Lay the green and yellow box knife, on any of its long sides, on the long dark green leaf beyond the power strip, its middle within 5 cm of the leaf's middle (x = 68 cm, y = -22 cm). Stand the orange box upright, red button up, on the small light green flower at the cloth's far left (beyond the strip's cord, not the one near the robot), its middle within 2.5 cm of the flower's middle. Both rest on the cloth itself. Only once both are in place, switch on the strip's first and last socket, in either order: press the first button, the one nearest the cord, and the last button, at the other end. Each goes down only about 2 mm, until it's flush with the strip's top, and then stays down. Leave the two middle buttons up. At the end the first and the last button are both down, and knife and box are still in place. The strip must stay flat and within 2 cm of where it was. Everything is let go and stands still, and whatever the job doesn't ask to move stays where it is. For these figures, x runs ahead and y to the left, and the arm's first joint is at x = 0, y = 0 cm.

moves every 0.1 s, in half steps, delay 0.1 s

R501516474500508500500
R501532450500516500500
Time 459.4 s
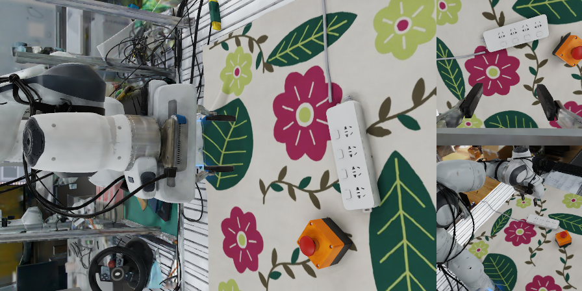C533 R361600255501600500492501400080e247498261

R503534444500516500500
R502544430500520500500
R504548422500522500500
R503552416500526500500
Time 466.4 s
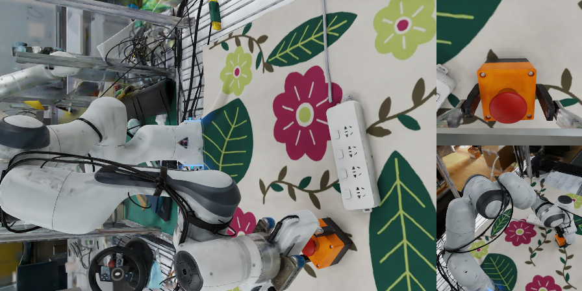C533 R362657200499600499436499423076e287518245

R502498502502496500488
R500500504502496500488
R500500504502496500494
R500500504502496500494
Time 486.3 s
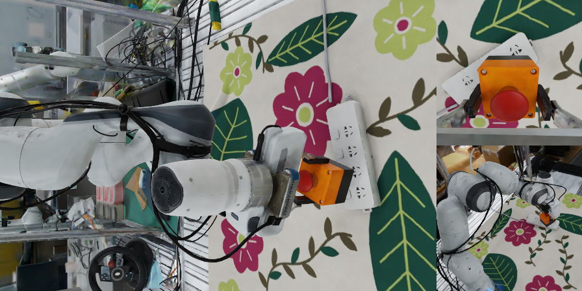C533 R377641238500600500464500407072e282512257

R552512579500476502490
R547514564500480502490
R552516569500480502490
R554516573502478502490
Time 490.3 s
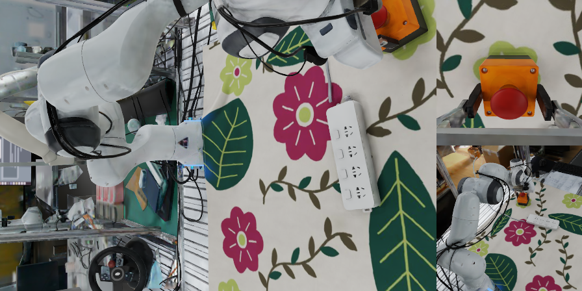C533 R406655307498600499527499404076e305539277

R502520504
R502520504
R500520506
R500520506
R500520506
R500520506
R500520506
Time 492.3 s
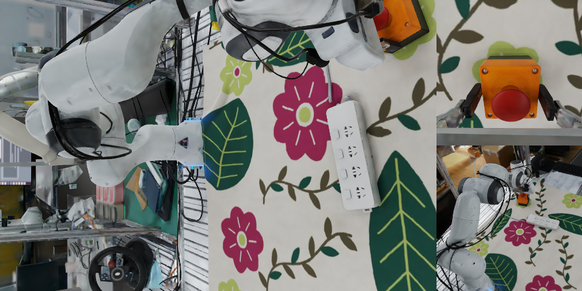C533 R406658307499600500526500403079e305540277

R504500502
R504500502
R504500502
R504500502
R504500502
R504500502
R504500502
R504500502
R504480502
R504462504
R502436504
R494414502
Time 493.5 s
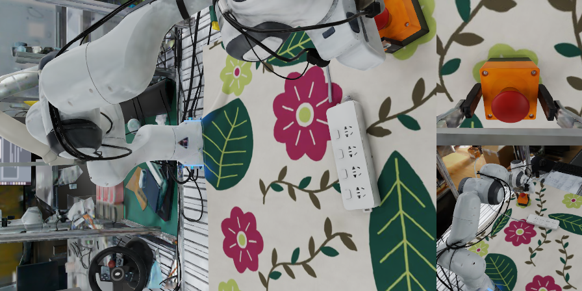C533 R408656307500600501526501403079e305539276

R476406503
R460404506
R437422511498496506500
R415440515498492506500
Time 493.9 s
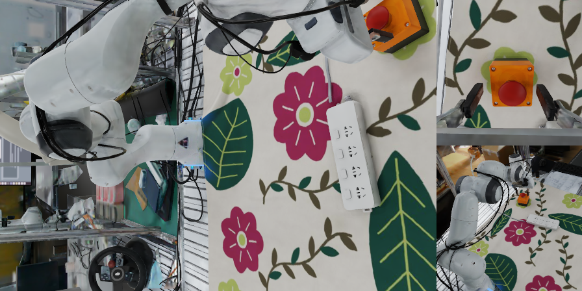C533 R409645309502600501526501403079e302535276

R397462518498484506500
R387476518496480506500
R381484520496474504491
R381490520496470502491
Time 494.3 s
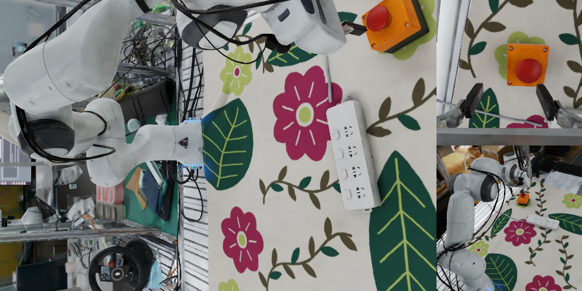C533 R398641314500600502531502405077e297527276

R379490519496468500485
R404490507496474498489
R404488503496474498495
R404488503496472496500
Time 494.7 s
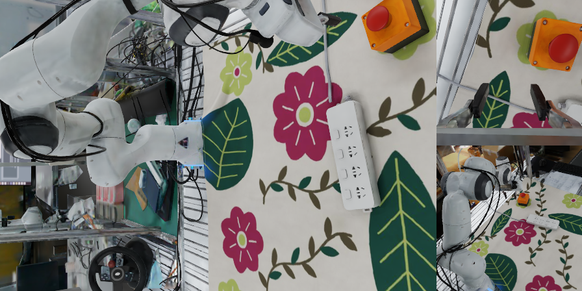C533 R385641319498600502542503409061e291521277

R394490508496468496500
R412488503496474496500
R408488505496474496500
R406488507496472496500
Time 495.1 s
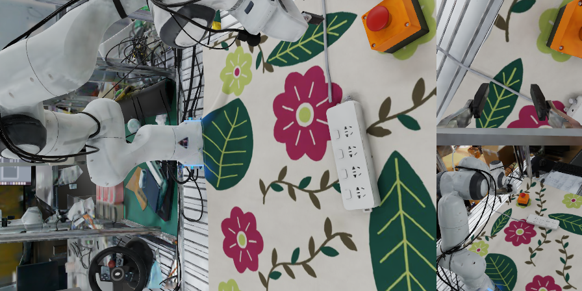C533 R374642323498600502552503415061e285516277

R398490509496468496500
R416488502496474496500
R414488505496474496500
R412488505496472496500
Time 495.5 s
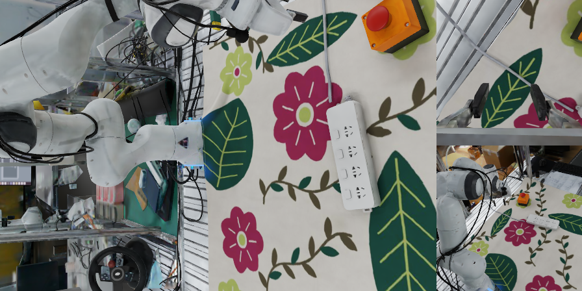C533 R362642327498600503562503421061e280512277

R402490507496468496500
R420490502496474496500
R418488502496474496500
R414488505496472496500
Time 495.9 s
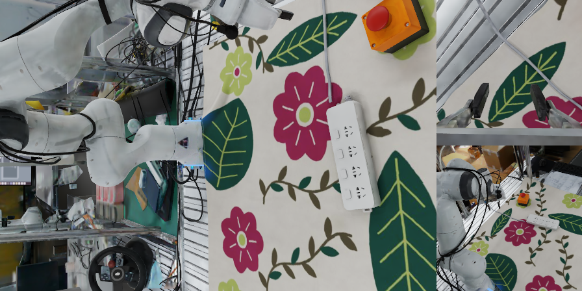C533 R351643332498600502570503429061e275509278

R406490509496470496500
R422488502496476494500
R420488504496474494500
R418488504498472494500
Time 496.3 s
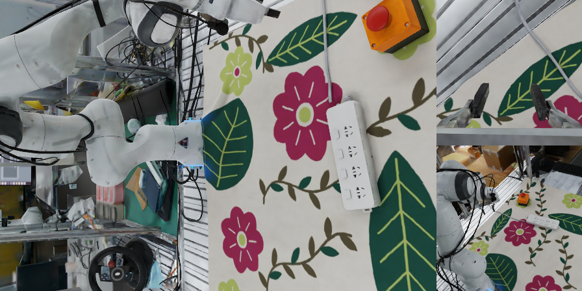C533 R339644336497600502578503437061e270507278

R410490507498468494500
R426490502498474496500
R422488502498474496500
R420488506498474496500
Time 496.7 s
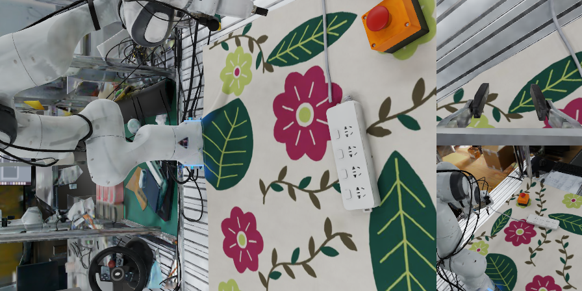C533 R328644340498600501585503447061e265505279

R410490511498472496500
R426488506500478496500
R424488506500476496500
R422488506500474496500
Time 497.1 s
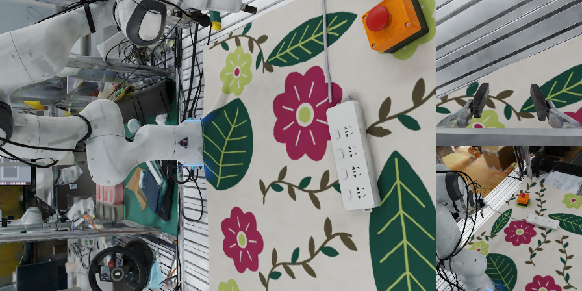C533 R317645344498600500590502457061e261503280

R412490511500472496500
R428490506500478496500
R424488508500478496500
R422488508500476496500
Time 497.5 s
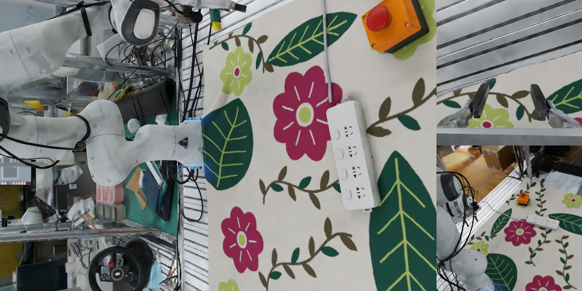C533 R306645347498600500595502468061e257502281

R415490513500472498500
R432490506500478498500
R430490508502478496500
R428490508502476496500
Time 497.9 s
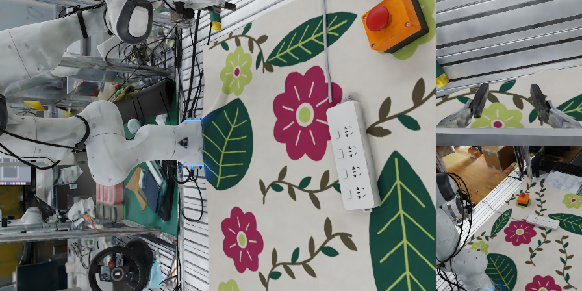C533 R294646352498600500598502479061e253502282

R419492512502472496500
R434490506500478496500
R432490508500478496500
R430490510500476496500
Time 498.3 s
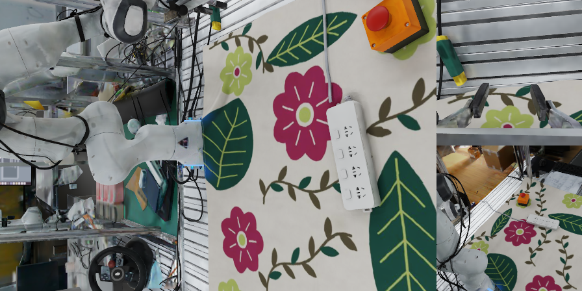C533 R283646355498600500599502490061e250501283

R423492514502474496500
R438492507502478496500
R436494509502478496500
R434494510500476496500
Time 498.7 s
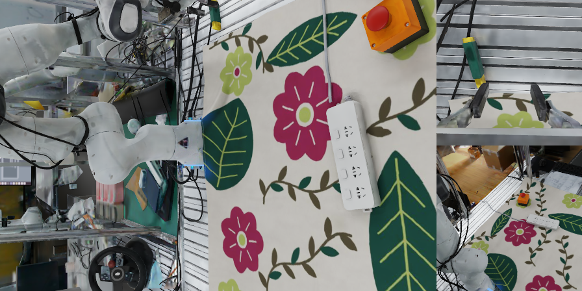C533 R272647359498600500600502501061e247501284

R431500512500474496500
R433504514500474496500
R452506507500480496500
R466516504500486496500
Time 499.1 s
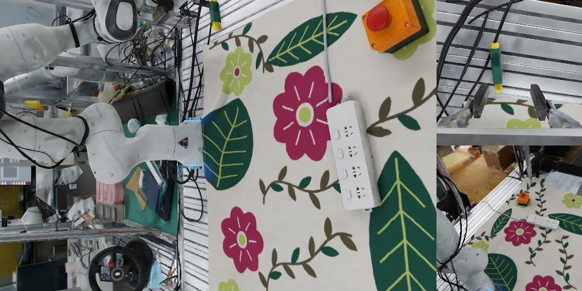C533 R261647363498600500599502513061e246501285

R476524501500490496500
R480528501500492498500
R482528501500492498500
R490520501
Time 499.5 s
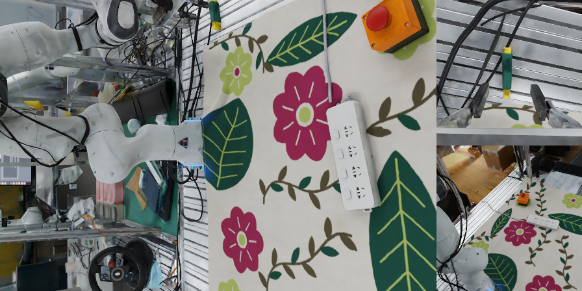C533 R256649364499600500598501519061e247502287

R498516500
R504516500
R508516502
R508520502
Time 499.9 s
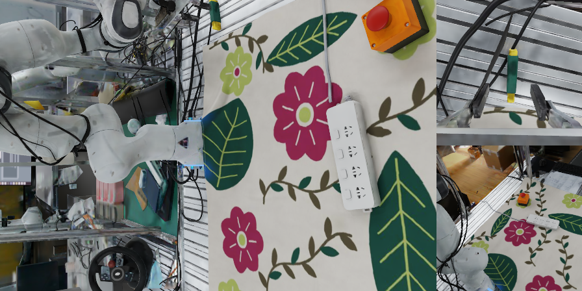C533 R254652364499600500598501520061e250503289

R508520502
R506516502
R506510502
R506504502
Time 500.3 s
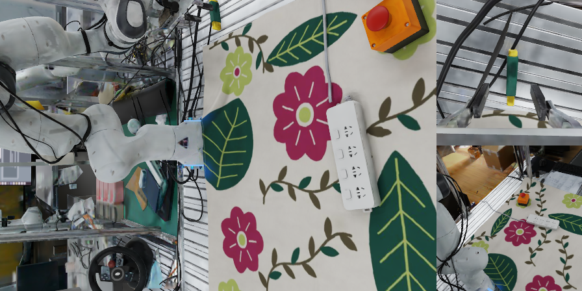C533 R254655363498600500598502520061e252504291

R508500502
R508500502
R508500502
R508500502
R508500500
R508500500
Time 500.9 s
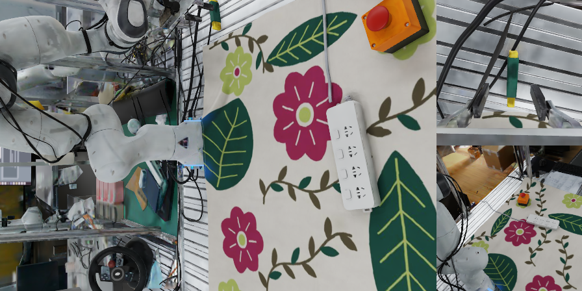C533 R254655364498600500598502520061e253505291

R508500500
R506500500
R506498500
R504498500
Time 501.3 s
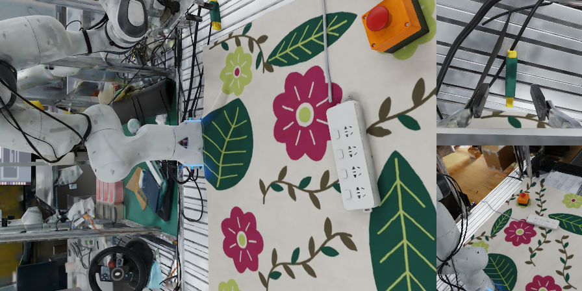C533 R255655364499600500598501520061e253505291

hold
hold
hold
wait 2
R502514498
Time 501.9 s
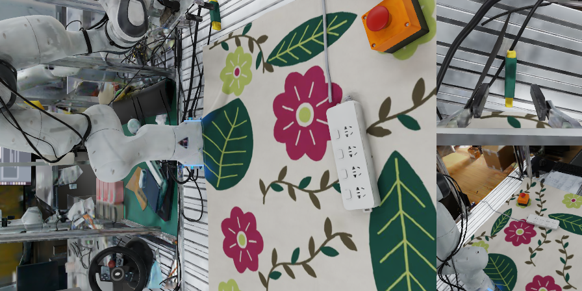C533 R255655364499600500598501521061e253505292

R502528498
R500538500
R496546500
R494544504
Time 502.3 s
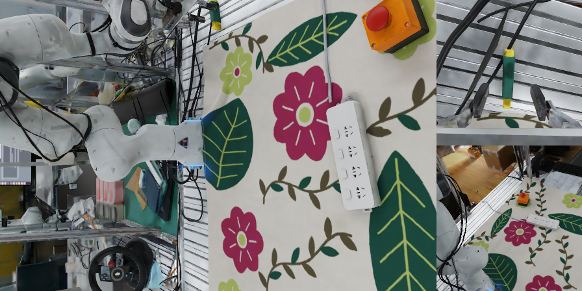C533 R256658363501600500598499521061e254506293

R494538504
R494526506500502504491
R496516506500502504491
R496508506500500502482
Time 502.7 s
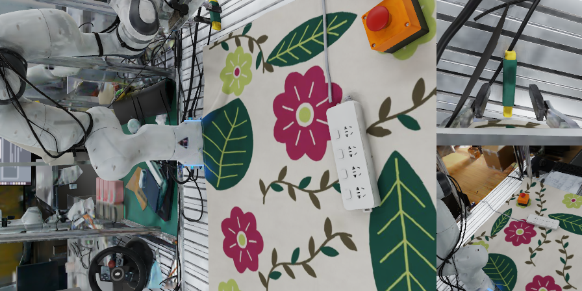C533 R256663363500600500598500521055e257509297

R498504504500500502482
R498504502500500502482
R498504502500500502482
R496504500500500502482
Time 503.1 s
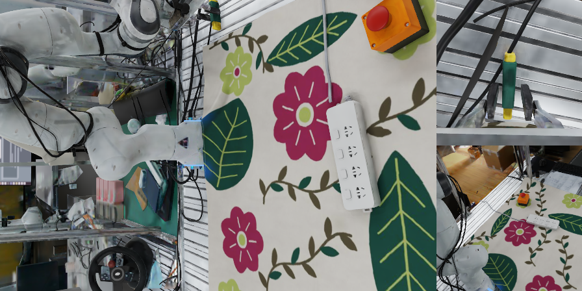C533 R256663364500600500598500520028e258509298

R496504500500500502485
R496504500500500502488
R496504500500500502493
R496504500500500502493
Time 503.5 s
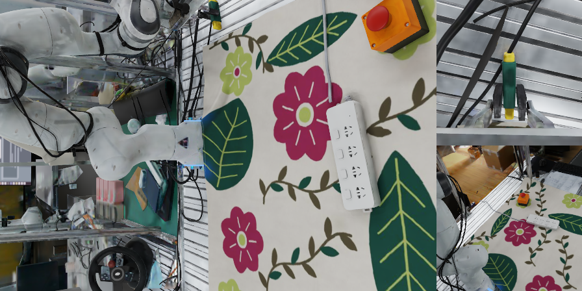C533 R256663364500600500598500520017e258509298

R496488500500500502493
R498472500
R498458500
R502446498
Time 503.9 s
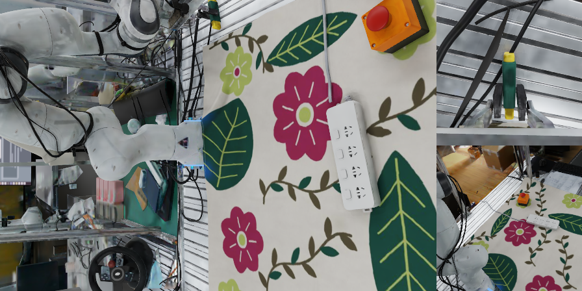C533 R255662364499600501598501520017e258509297

R508454492
R509464483
R507476478496498496490
R505484476496498496490
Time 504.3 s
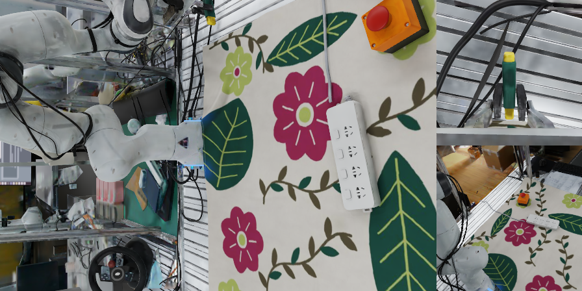C533 R255658367498600502598501520017e256507295

R505488476496498498490
R505488478
R507488480
R507486480
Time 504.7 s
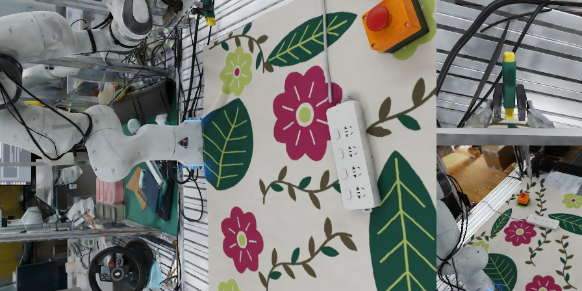C533 R255658366498600502598501520017e256507294

R505486480
R505486480
R505486480
R505486482
R505486482
R505488482
R505490484
R503490486
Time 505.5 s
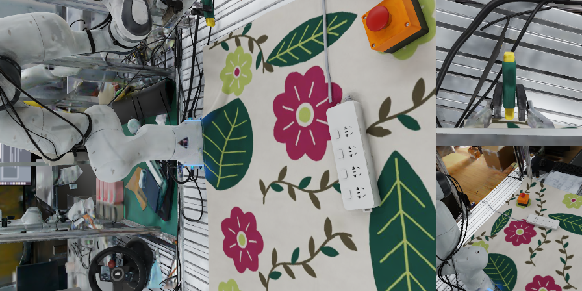C533 R255657365498600502598501520017e255506293

R503490486
R503490488
R503492488
R503492488
R503492488
R503492488
R503492488
R503492488
R503492488
R504494492
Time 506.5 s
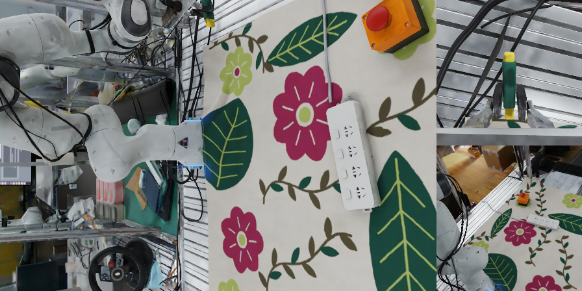C533 R255657365499600501598501520017e255506293

R504496494
R502498498
hold
hold
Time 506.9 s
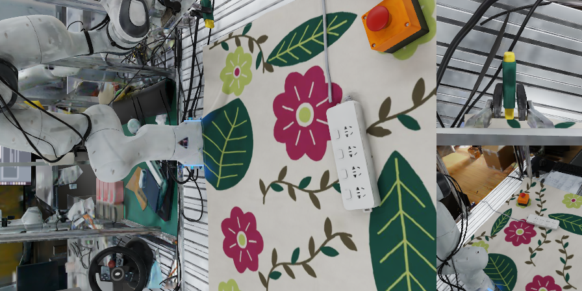C533 R255656364499600501598501520017e253505291

hold
R504476496
R508452492
R525446475
R540448460
R557466439500498494490
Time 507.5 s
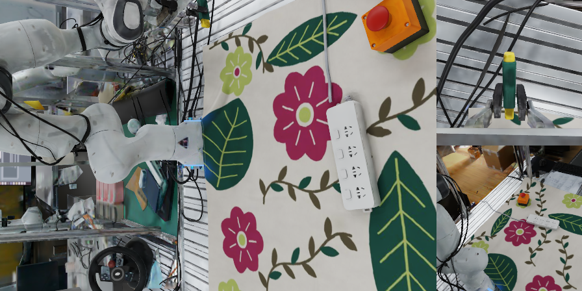C533 R256651363497600500598503520017e249503288

R566480426500498494490
R555488439
R555492441
R559494443
